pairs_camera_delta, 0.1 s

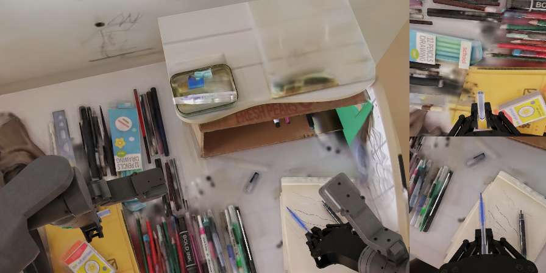R 182 165 847, -41 -8 91, 78 -55 30, 7. L -186 135 850, -1 24 97, 35 91 -22, 10. Camera 905, 0 -34 -94

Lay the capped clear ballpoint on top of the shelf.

R: position x=+8 y=-13 z=-11 rotation rx=-3.8 ry=-8.3 rz=-9.2 grip=-7 | L: position x=+63 y=-8 z=-2 rotation rx=+9.0 ry=+3.3 rz=+9.4 grip=-10
